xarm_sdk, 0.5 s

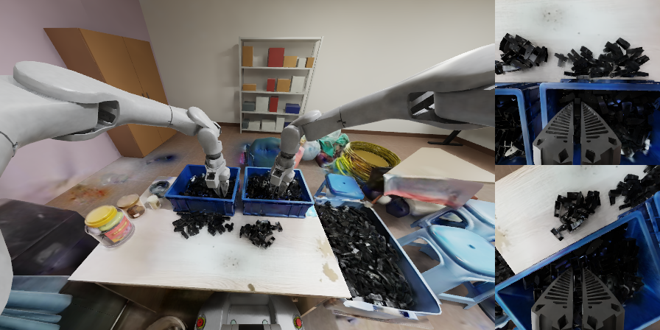R 536 -130 115, 6 3 -100, 52 85 6, 19. L 540 145 104, 6 -4 -100, 7 100 -3, 15. Base. Camera 52 24 643, 81 -1 -59, 0 -100 1
right.set_servo_cartesian([535.6, -130.2, 115.3, 176.6, 1.9, 148.3])
right.set_gripper_position(134)
left.set_servo_cartesian([540.3, 145.0, 104.0, -178.1, 3.4, 176.0])
left.set_gripper_position(104)
base.move(0.0, 0.0, 0.0)

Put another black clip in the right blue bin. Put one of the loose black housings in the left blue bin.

right.set_servo_cartesian([534.8, -129.2, 114.1, 176.6, 1.9, 148.4])
right.set_gripper_position(291)
left.set_servo_cartesian([540.7, 144.3, 102.6, -178.1, 3.8, 175.9])
left.set_gripper_position(251)
base.move(-0.1, 0.0, 0.0)
